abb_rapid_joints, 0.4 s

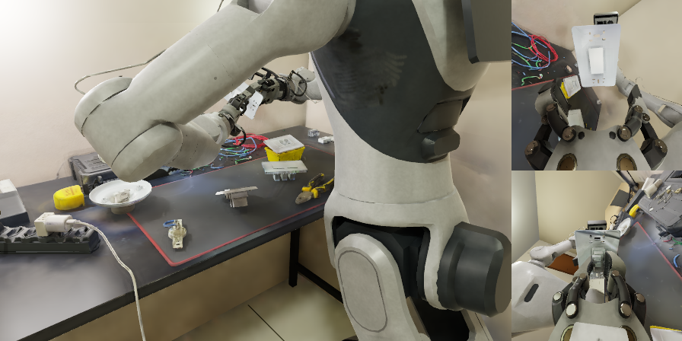R joints -28 -55 23 -71 45 -35 56, 442 11 225, -9 100 3, 50 7 -86, 20. L joints 66 -35 -36 -109 -14 -27 1, 385 59 204, 51 -86 10, -47 -17 87, 107. Camera -419 628 420, 74 -56 -38, -61 -80 0
T_ROB_R: MoveAbsJ [-28.1,-55.1,22.5,-71.4,45.4,-35.2,56.0], vmax, fine, tool0;
T_ROB_R: g_MoveTo 20.0;
T_ROB_L: MoveAbsJ [66.3,-34.9,-36.3,-109.5,-13.7,-26.9,1.5], vmax, fine, tool0;
T_ROB_L: g_MoveTo 107.1;

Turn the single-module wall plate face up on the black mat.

T_ROB_R: g_MoveTo 0.0;
T_ROB_L: MoveAbsJ [63.6,-40.3,-35.2,-106.9,-13.4,-24.2,-0.1], vmax, fine, tool0;
T_ROB_L: g_MoveTo 107.9;
